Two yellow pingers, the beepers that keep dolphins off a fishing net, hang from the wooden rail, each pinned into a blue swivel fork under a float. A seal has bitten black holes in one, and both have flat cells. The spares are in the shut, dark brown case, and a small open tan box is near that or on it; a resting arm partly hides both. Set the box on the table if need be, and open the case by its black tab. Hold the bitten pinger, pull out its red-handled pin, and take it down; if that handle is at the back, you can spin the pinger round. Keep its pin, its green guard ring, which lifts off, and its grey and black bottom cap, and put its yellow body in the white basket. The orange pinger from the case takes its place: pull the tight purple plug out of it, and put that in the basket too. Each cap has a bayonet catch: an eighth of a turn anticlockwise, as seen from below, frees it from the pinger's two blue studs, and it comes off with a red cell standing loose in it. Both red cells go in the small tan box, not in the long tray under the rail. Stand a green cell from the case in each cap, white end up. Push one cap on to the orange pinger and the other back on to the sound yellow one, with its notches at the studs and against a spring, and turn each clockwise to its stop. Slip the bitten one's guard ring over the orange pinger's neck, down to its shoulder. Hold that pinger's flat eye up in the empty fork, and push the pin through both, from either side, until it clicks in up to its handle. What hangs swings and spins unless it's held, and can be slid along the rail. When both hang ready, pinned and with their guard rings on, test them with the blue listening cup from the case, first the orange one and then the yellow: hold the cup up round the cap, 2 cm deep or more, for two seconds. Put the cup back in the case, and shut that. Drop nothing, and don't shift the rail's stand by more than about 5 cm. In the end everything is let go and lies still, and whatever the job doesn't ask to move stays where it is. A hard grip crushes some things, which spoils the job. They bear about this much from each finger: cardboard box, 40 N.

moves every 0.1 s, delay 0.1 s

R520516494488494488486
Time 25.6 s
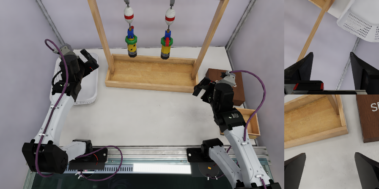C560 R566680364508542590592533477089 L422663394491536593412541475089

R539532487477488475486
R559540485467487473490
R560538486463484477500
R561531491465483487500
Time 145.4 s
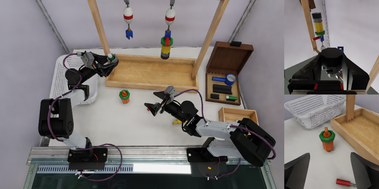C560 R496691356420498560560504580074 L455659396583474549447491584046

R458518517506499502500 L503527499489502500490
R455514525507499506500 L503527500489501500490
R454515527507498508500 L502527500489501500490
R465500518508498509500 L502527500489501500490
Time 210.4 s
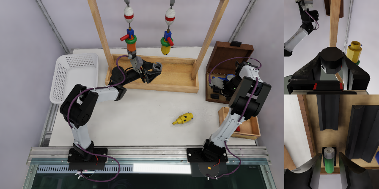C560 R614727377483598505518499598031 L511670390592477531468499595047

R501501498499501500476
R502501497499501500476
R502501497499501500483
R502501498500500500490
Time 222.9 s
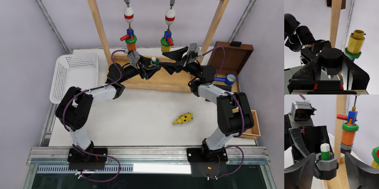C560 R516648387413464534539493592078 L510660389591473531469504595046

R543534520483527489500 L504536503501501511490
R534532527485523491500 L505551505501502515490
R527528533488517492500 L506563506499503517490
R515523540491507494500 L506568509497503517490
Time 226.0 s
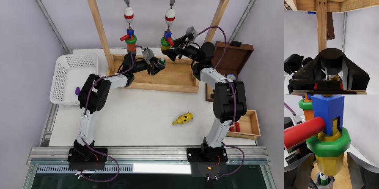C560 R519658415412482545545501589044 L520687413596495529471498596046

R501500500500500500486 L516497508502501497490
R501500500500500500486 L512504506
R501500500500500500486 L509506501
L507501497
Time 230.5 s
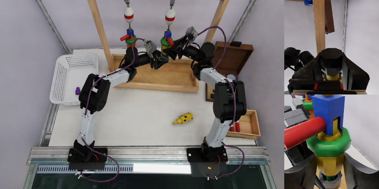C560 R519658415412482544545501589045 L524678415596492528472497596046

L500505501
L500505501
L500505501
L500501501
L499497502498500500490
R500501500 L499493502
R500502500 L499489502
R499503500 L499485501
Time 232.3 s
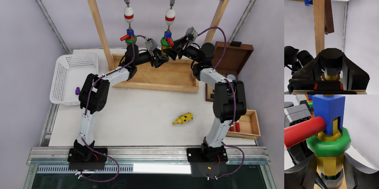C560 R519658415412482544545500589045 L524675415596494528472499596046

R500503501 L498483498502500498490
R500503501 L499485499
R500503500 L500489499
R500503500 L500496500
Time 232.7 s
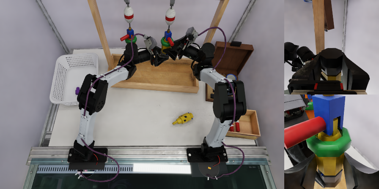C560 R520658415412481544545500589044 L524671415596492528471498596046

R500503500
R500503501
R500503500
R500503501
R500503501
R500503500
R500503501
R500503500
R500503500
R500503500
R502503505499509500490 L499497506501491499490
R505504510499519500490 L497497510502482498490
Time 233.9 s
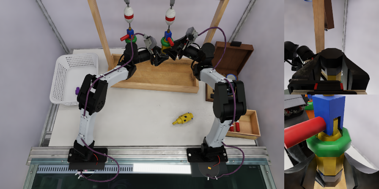C560 R520658416413481545546500589044 L524671415595492529471498596046

R507503510499524500490 L496497510502477498490
R509503507498526500490 L494498508501474499490
R509503505498525500490 L492498507502473499490
R508503505498525500490 L491499507502472500490
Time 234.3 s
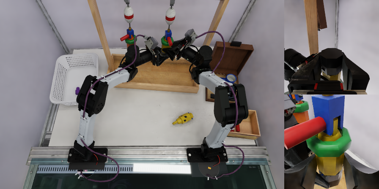C560 R520658417424480562563500578044 L524671417589492545454499589046

R503502500498521500490 L493500502502476500490
R499502496498518500490 L497500498502480500490
R499502495498512499490 L497501497502486500490
R498502496498507499490 L497500497502490500490
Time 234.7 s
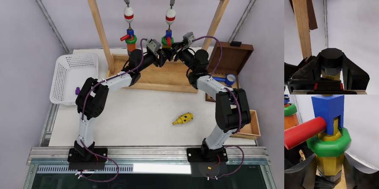C560 R521658417436480574576502566044 L524671416581492558441498581046

R496503497499504498490 L496500499501491500490
R496503497500503498490 L496500500501491500490
R496503497500503498490 L496500500501492500490
R496503497500503498490 L496500500501492500490
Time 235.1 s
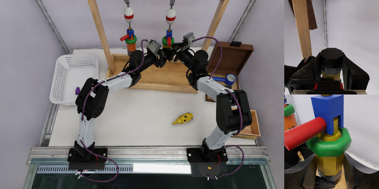C560 R521658417437481575576503565044 L524671416580492559441498581046

R496503498500502498490 L497500501501492500490
R497503499500502498490 L498500502501493500490
R498503500501503498490 L498500503500494500490
R498503500501503498490 L499500503500495500490
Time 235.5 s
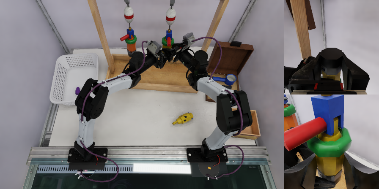C560 R521658416437481575576504565044 L523671416578491562438497578046

R497503500501503497490 L499500503500496500490
R497503500501502497490 L499500503499497499490
R497503499501502497490 L499500502499497499490
R497503499501502497490 L499500502
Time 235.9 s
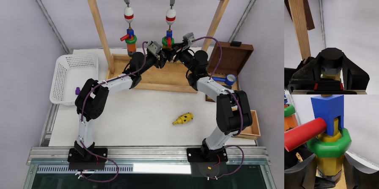C560 R521658416437481575576504565044 L523671416577491563437496578046

R497503499501502497490 L499500502
R497503499501502497490 L499500502
R497503499501502497490 L498493502503498495490
R497503500501502497490 L497487502507498490490
R497503500501502497490 L497490502509497489490
R499503500501503498490 L497493503509498488490
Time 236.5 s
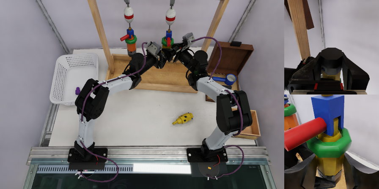C560 R520658416436481575576503565044 L522671415576488564435497576046

R501503501500504499490 L500496503507499491490
R504502503500506499490 L503499503505499494490
R504503503499505500490 L504499503504499496490
R503502503499505500490 L504499503503499497490
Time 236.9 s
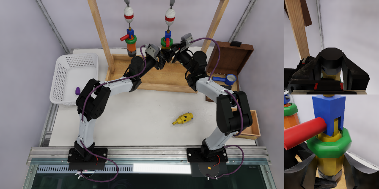C560 R519658415437481575577501564044 L522671415574483565434498575046

R503502503499505500490 L503499503503499497490
R502503503499504500490 L503499504503499497490
R502503503500504500490 L502499504503499497490
R502503503500504500490 L502499504503499497490
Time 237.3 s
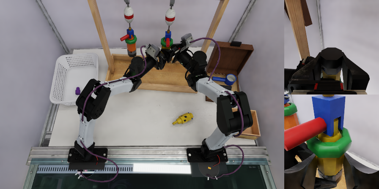C560 R520658415438482576577501564044 L522671415574483565434498575046

R502503503500504500490 L502499504503499497490
R502503503499504500490 L502499503503499497490
R501503504498503501490 L501499503
R501503503498503502490 L501499503
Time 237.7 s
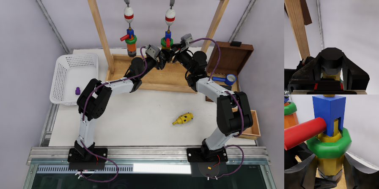C560 R520658415438481576577499563044 L523671415574480565434497575046

R501502503498503502490 L500499502
R501502503498503503490 L500500502
R501503503497503503490 L500500502
R501503503497503503490
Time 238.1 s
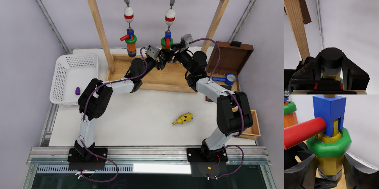C560 R520658415438481576577498563044 L523671415573478565433497574046

R501503503497503503490
R501503503497503503490
R501503503497503503490
R501503503497503503490
R501503503497503503490
R501503503497503503490
R501503503497503503490
R501501503497503503490 L501510502497500503490
R501499503497503503490 L501519502494500505490
R501499503497503503490 L501519502495500505490
R501498503497503503490 L501519502495500504490
R501499503497503503490 L501518502495500504490
R500498503497503503490 L501518502495500504490
R500498503497502503490 L501518502495500505514
R500498503497502503490 L501518502495500505511
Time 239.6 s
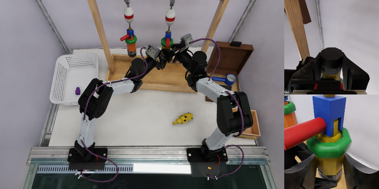C560 R520658416439482577578498562044 L523671416572478565433497574047

R499498502498501503490 L501518501495501505509
R496498498498497502490 L504517496495505505500
R494498496499496502490 L504517496496506505500
R494498496499495501490 L504516495496506504500
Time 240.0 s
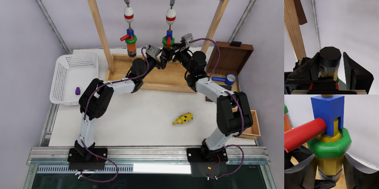C560 R522658417444482581582500557044 L522671417570479569429498571056

R494498496500495501490 L494514484497511504500
R494498496500496501490 L484511474498515503500
R496498497500496501490 L474512465498516503500
L463507464499514502500
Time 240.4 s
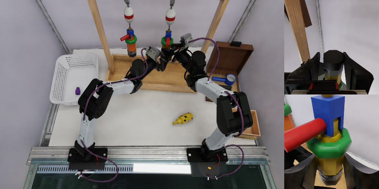C560 R519658416440482578579502561044 L520675413575483564435497576056

R505498502501501500530 L472501474499510500500
R506498503501502500530 L483501483499507500500
R505497503502502500526 L482505475498505500500
R505486502507502501500 L473512461496504501500
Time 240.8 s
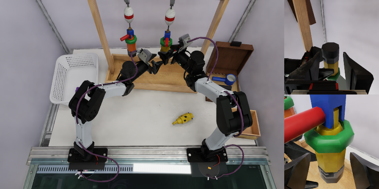C560 R518663416439489578578505562073 L514673409578481560439496579056

R516483485509500502500 L470522449489503505520
R526485469509499502500 L474524445485503507520
R535485452510497503500 L488534443477504513515
R534473443513495505500 L498553441468504521500
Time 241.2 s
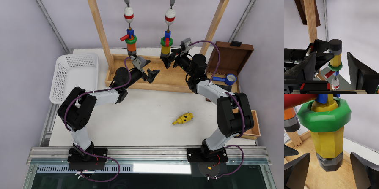C560 R525669410439493579579507561073 L505674395579489560439498580076

R537465440515491509500 L511566436462506528500
R540469441514489512500 L514573434459506534500
R549480443510488511500 L513568436461505538500
R552487443508488510500 L511558437464505539500
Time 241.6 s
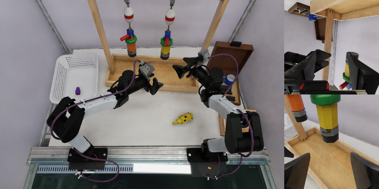C560 R541667394437483576576510564073 L514684377582524551446507584076

R554490444506490505500 L506554436467505542500
R554493445505493501500 L503557436468505545500
R556496452503500498500 L501564436469505550500
R559502459502507496500 L498564435472506553500
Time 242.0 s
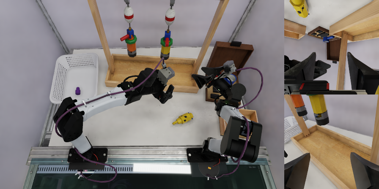C560 R564669381440480577575516563073 L525687361573558536451508587076

R564511472500519497510 L499558438477507551500
R570518483498528499510 L499550442482507548500
R573530493495538498508 L503546454487506538500
R578540501493545497500 L506544465490504531500
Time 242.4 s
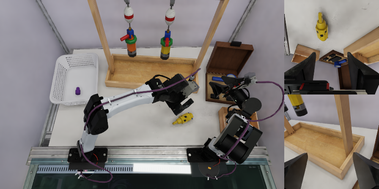C560 R586675374460484590588520542083 L538696346550584520460502591076

R580548506488547491500 L507546479492502522500
R582554508483548487500 L511544490494500515500
R580547509479542482500 L507546498495498511500
R576538510478537479500 L506544503496497508500
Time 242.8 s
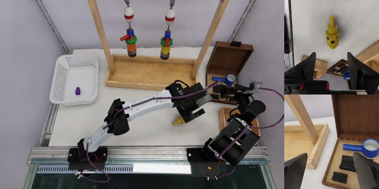C560 R605690375499499600598518501084 L546705342541589517464500593076

R564524516484527480500 L499534502496497507500
R549515522491518481500 L495524500496497506500
R529521524495509488500 L493516499496498505500
R516524524498504492500 L492512498496497504500
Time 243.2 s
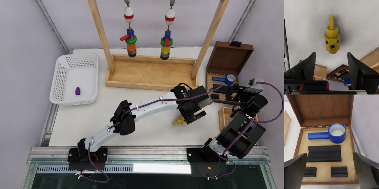C560 R619703380518517597598507480084 L548710343540590517463499593076

R511506520503502492500 L491513498496498505500
R511486516507502490500 L490516496496498506500
R512470512510502488500 L491516496496498506500
R511468511510502488500 L492514496496499505500
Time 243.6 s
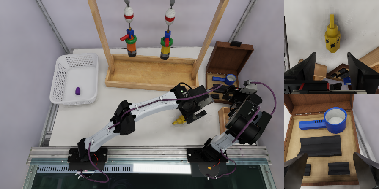C560 R619712382518522596597509479084 L548711343539591516462500593076

R510471510509501489500 L493510497497499504500
R509473510508501490500 L496504498
R508476509507501491500 L497501499
R505481507505501493500
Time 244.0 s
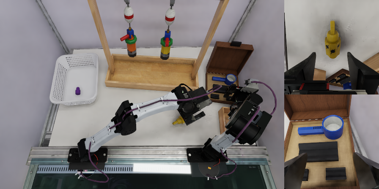C560 R621707384520517597598504479084 L546714342535592515461500592076

R503489503503500496500
R501495500
R501497499 L501497501
R500498499 L501497501
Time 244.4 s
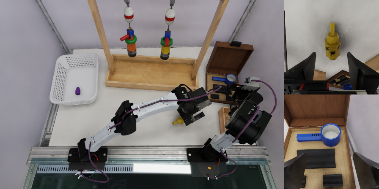C560 R622705385521513597598501479084 L546715342534593515461500592076

L501497501
L501497501
R500502499 L501497501
R500503499 L501497501
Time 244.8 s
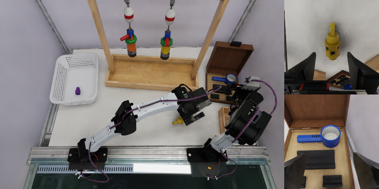C560 R622704385521512597598500479084 L546715342534593514461500592076

R500503500 L501497501
R499503500 L501497501
R499503500 L501497501
R499503500 L501497501
R499503499 L501497501
R504506513500501500500 L505505504
R508509526502501499500 L510512506501500498500
R511517536501500499500 L512519507
R508522540 L514526507
R507518536502500499500 L513532505
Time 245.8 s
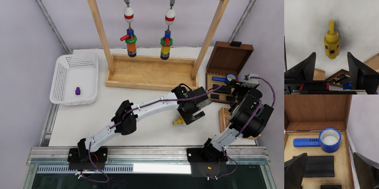C560 R624709393519514597598501481084 L548716344536592515461500592076

R507513532 L511534505
R507512528503501499500 L510534504
R506512526 L508534504499501502500
R504513524 L506528502
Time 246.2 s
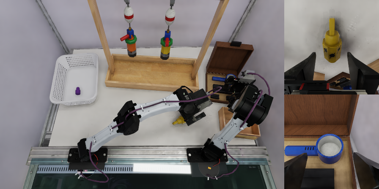C560 R626714403518514597598499482084 L550722345537592515461500592076

R503514522 L503522502
R501514517501501501500 L503512501
R501514513 L504505501
R500510507 L504504501
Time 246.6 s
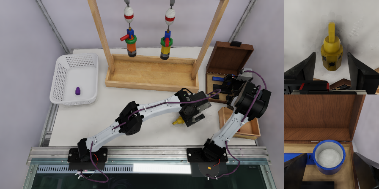C560 R627718408518514597598499482084 L550727345534593514461501592076

R499506504 L504504502
R498503503 L504504501
R498501503 L503504501
R498502502 L502504500
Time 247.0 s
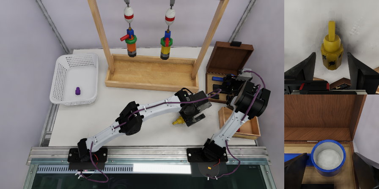C560 R628719409518514597598499482084 L551727345535592514461501592076

R498502502 L500504500
R498502502
R499502501
hold
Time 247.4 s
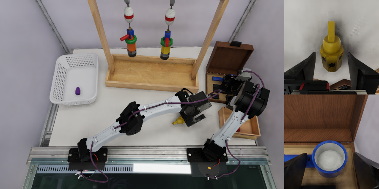C560 R627720409519513597598500481084 L551728345535593514461500592076

hold
hold
hold
hold
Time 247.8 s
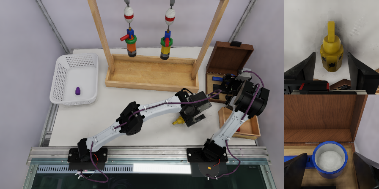C560 R627719410519512597598500481084 L551728345535593514461500592076

R500502499499500500462 L500499500500499500460
R500502499499500500462 L500499500500499500460
R500501499499500500473 L500499500500500500466
R500502499499500500487 L500500500500500500487
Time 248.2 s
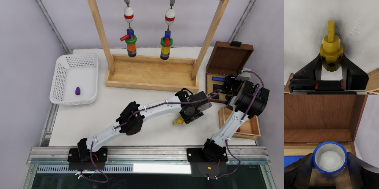C560 R627719410519512597598500481060 L551728345535593514461500592044

R500502499499500500487 L500500499500499500487
R500501499499500500487 L500500499500500500487
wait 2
R499493496497500502490 L494488498
R499484492494500504490 L488476496
R497471491494499504490 L479464492
R496458491495499503490 L472453490
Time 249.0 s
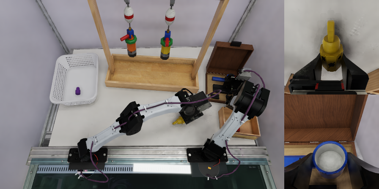C560 R627718408519518597598503481060 L549728344533593514461500592044

R491447474497497502490 L464441487
R487444455498496502490 L460434485502499496490
R487443439499498501490 L443443495501494499490
R487448431500501501490 L432454506501489501490
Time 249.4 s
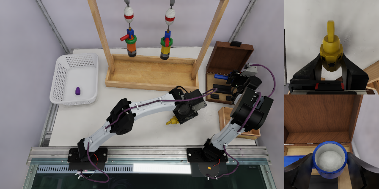C560 R625700398519518596598503480060 L537714340532594513461500592044

R479460440501505500490 L423466518501484502490
R470471450501509500490 L417475525501481503490
R453486465502510501490 L416477525501479502490
R443494476503512502490 L418475523503479501490
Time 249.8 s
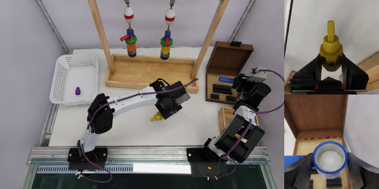C560 R617685382526513596596500474060 L513706346525595515447500585044

R433500485504509504490 L418474521504477499490
R434502487505509506490 L417475521505476498490
R437502487505508507490 L415477520506474497490
R439501487504507508490 L415479520506472497490
